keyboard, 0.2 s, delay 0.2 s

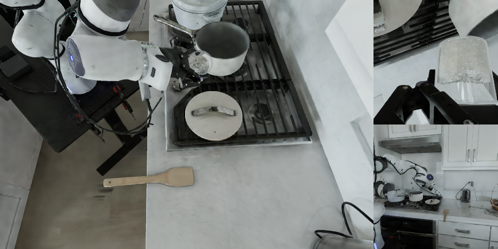R 49 464 432, 76 50 41, -19 -43 88, 62. Camera 705, 0 89 46, 100 0 0

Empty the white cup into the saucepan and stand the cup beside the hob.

> d9 r3 w27 i4 e1 j2 x40
